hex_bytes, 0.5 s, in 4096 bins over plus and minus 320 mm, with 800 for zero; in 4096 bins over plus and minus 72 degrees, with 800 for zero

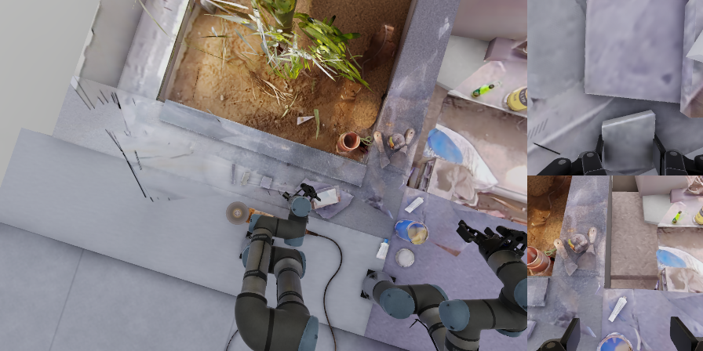R 710 997 -120, 14 87 48, 96 0 -28, 87. L 140 1409 -60, 0 100 0, 74 0 -67, 47. Camera 1422, 0 100 5, 100 0 0

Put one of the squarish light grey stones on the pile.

8008008008008008000008008008008007FF7FEEB4
